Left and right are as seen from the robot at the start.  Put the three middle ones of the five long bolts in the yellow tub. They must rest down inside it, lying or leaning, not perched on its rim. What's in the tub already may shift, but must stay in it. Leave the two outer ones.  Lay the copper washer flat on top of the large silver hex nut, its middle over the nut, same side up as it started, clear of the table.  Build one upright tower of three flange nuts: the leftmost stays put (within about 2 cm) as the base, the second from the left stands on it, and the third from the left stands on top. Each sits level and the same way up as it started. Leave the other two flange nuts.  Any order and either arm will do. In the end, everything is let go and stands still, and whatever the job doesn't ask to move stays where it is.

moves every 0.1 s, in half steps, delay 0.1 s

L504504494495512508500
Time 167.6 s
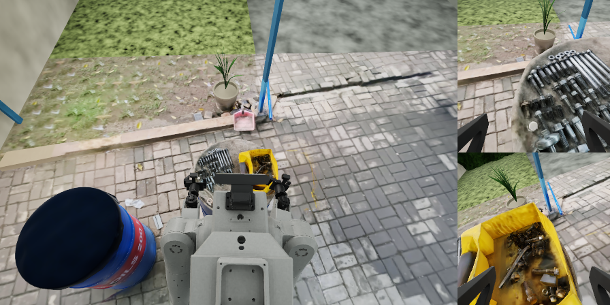C560 R577831398502536593595528487089e549821242 L453837398501540592600500499089e452820241

L511506487489524517500
L511506485485532523500
L509502483487532523500
L513502483487534523464
L515504483487534523464
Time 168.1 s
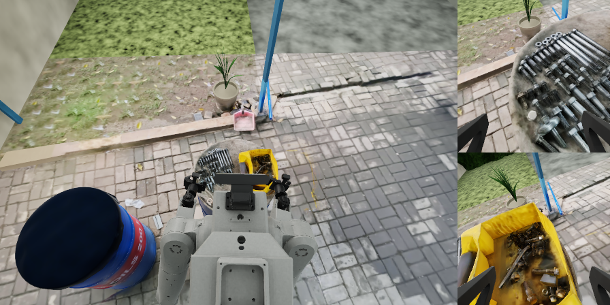C560 R577831398502536593595528487089e549821242 L454839396514550586597512478082e438819242

L513506483485534523477
L513504483485532523500
L513500487488532525500
L513500487489534523500
L511502485487534523500
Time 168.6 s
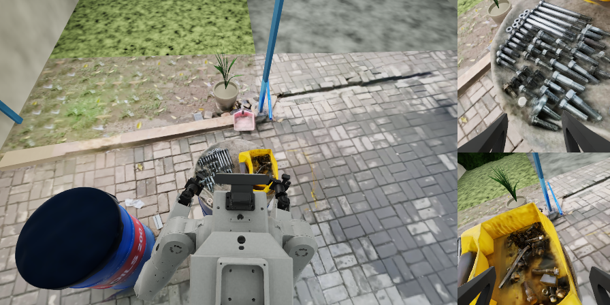C560 R577831398502536593595528487089e549821242 L458841391526564573583523450051e414813248

L507504486488532525500
L509502485488532525500
L509502487487534523500
L507500488487534523500
L505500490490532525500
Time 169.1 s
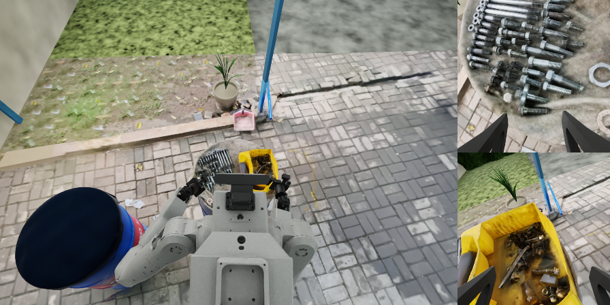C560 R577831398502536593595528487089e549821242 L461844386533578553558528423051e391803263

L503502490490532525500e439460572
L507502490489532523500
L503500492489530523500
L505502490487532523500
L500500496490532525500
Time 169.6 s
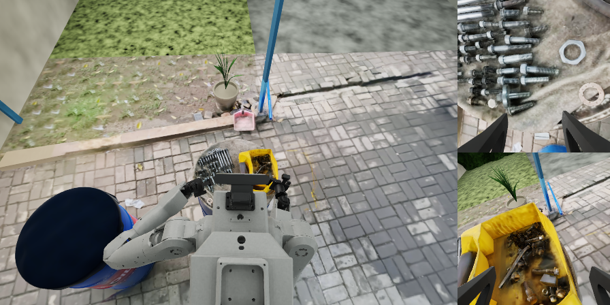C560 R577831398502536593595528487089e549821242 L464845381531588536531526409051e378795279

L500500498490532525500
L502500494490532525500
L503502492488536525500
L504504494488538527500e502496568
L506504494486538527500e512504567
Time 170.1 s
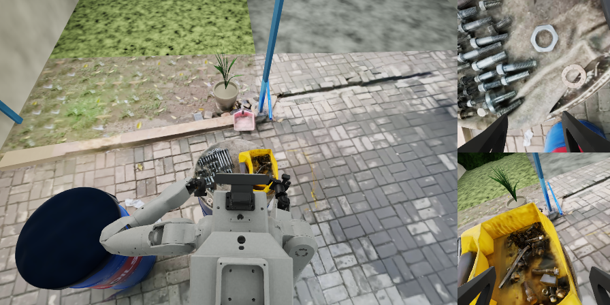C560 R577831398502536593595528487089e549821242 L464847377520597517500517402051e374789296

L508506497488536525500
L516508493487536521500
L512520493489536523500
L510524499491530521500
L510516503495518512500e522516529
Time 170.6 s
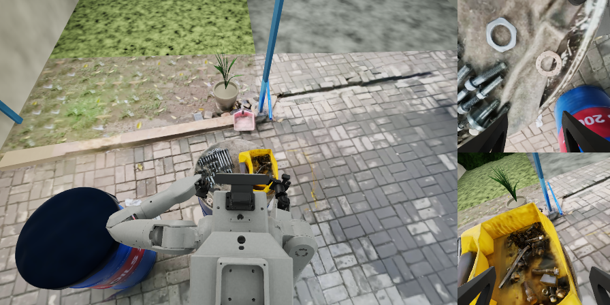C560 R577831398502536593595528487089e549821242 L466852374503600501468502405051e377791308

L508514505498508504500
L504520500
L502524496
L502522494500502502500
L504520494
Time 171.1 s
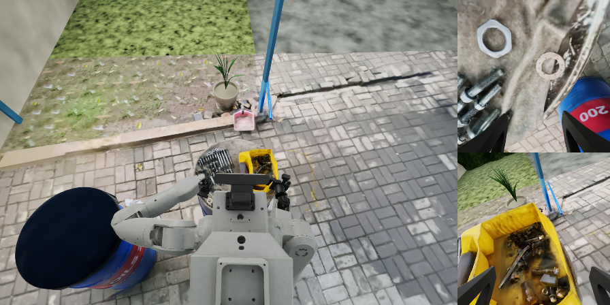C560 R577831398502536593595528487089e549821242 L466855375501600500465500406051e379793311

L506518496
L504518496500502500500e500498506
L504514496e499496508
L500506498
L498498506
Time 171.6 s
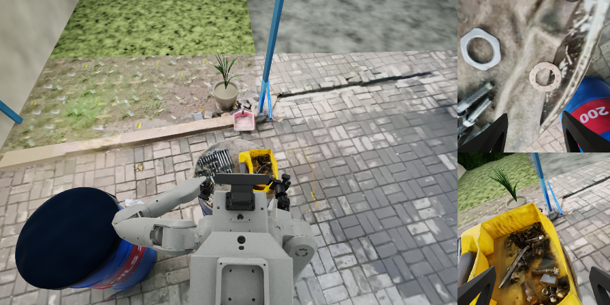C560 R577831398502536593595528487089e549821242 L467859373500600499464499407051e380794311

hold
hold
hold
L509506487
L518510475
L524514468
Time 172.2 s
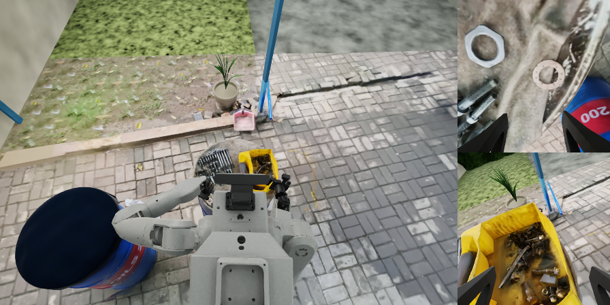C560 R577831398502536593595528487089e549821242 L467859373500600500464500407051e380794312

L524516468
L523514477
L513508485
L510508493
L506512496
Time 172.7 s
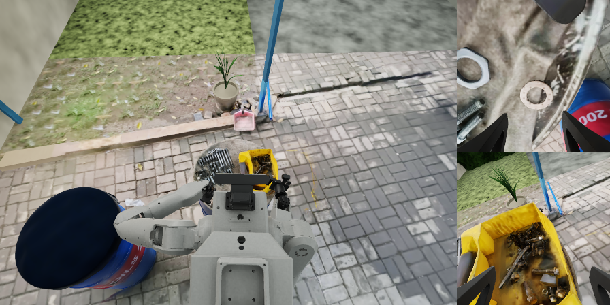C560 R577831398502536593595528487089e549821242 L471862369500600500464500407051e381795310

L506516496
L504518494
L504518494
L504514496
L504510496
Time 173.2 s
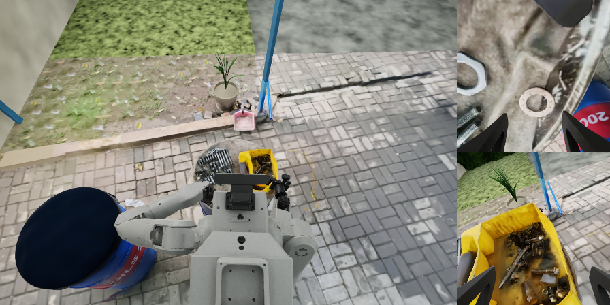C560 R577831398502536593595528487089e549821242 L471865369500600500464500407051e382796309

L504504496
L504502498
L504502498
L504502496
L504502498
L504502498
L504502496
L504502496
L502502498
L504502498
L504502496
L504502496
L504502498
L504502496
L504502496
L504502496
L502502498
L504502498
L504502498
L502502496
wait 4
L504506500498502500500
L506510498
L506510500
